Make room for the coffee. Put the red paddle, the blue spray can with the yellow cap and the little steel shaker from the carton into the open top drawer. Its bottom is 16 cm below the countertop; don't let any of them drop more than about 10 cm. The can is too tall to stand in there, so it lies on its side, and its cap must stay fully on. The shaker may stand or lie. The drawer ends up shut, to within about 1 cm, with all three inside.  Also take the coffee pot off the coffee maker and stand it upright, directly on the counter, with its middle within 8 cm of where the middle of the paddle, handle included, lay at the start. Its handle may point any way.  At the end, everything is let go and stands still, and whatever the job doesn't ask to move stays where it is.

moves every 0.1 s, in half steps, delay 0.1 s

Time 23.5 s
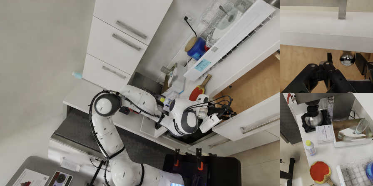C509 R472660414526597504414521546046e416502406

hold
R498454506497496501508
R495410513496494500508
R502386529491478501525
R504374540485464501518
R505384543480452503516
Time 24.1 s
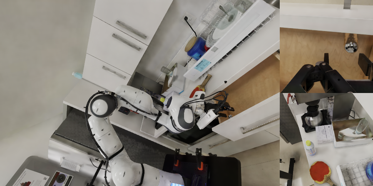C509 R476651418528596504411524540066e411496405

R508400541478446502506
R511416538476444502500
R521426534476444502500
R527430530474444501500
R532432529475444499500
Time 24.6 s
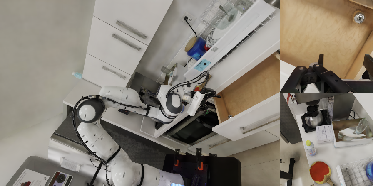C509 R479637430527596502404527508072e403487400

R534432530475442499500
R534432530475442499500
R533434532475442499500
R533436532475442499500
R530440533475444499500
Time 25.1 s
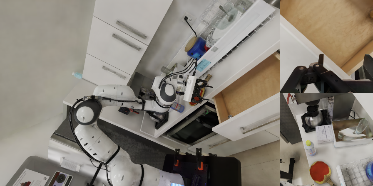C509 R485627440529596500408528473072e401484398

R528444532475444499500
R524448533475444499500
R523452535476444502500
R521456536476444502500
R518460537476444502500
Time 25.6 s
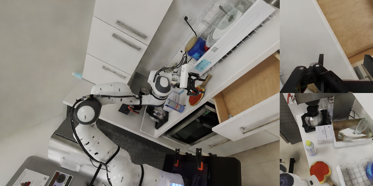C509 R489620450530595499423524441072e400484398

R515468538478444502500
R512476541478444502500
R510488542479444505500
R509496544479444505500
R506502545481442506500
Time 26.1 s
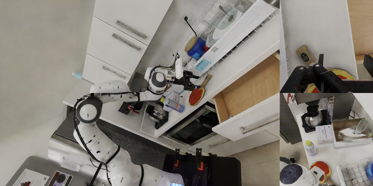C509 R490616461530595500447517417072e400485400

R506506545481442506500
R504508545481442506500
R504508545479444505500
R507514548479444505500
R512518547481446504500
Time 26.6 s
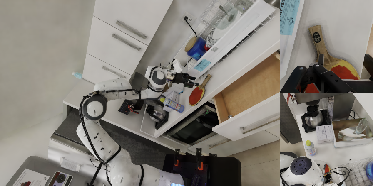C509 R488618472527596501477508403072e404488402

R515516534484458502500
R521522517487472501500
R525526503489482500500
R526526499489486500500
R525522497492490499500
